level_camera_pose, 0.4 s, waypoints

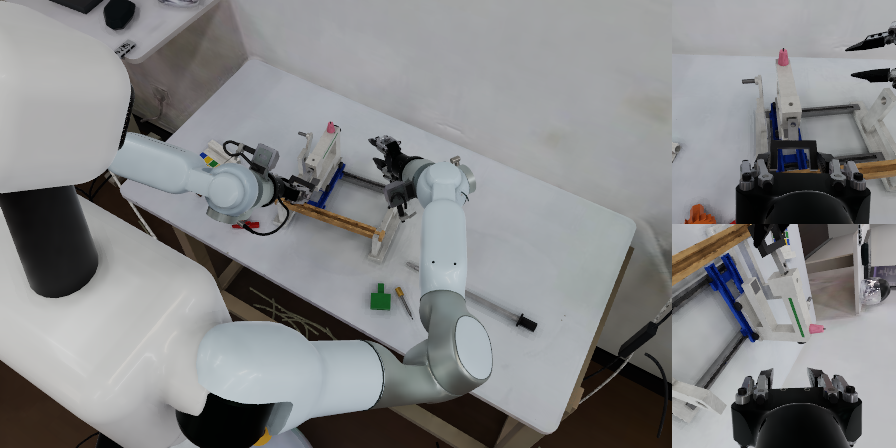R 67 1004 860, -41 50 77, -23 -87 44, 49. L -103 1038 781, 33 75 57, 87 0 -50, 62. Camera 1183, -2 84 55, 100 2 0
R517751465459550577477413544049 L474760445533575557587500450062

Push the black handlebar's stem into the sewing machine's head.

L475759447533575557587500450021
